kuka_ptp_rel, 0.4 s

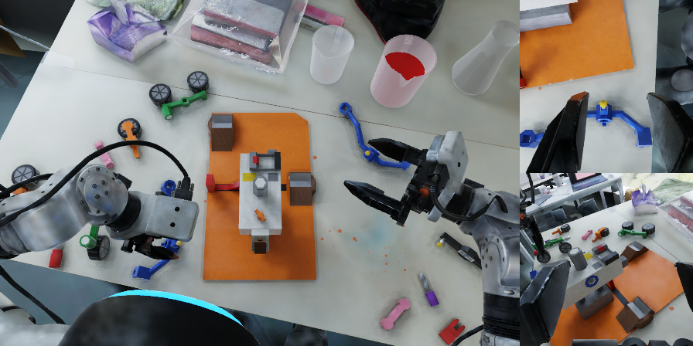R joints -28 -65 4 5 62 29 68, 310 -151 204, 36 92 -15, 89 -39 -22, 75. L joints -57 77 -35 -46 -48 65 -57, 186 96 118, -6 -44 -89, -100 5 4, 40. Camera 83 -44 682, 37 6 -93, 16 -99 0

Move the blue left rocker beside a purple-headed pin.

R: GRIP(76.7)
L: PTP_REL {A1 38.79, A2 26.37, A3 5.42, A4 8.05, A5 2.54, A6 -42.61, A7 7.38}
L: GRIP(39.6)
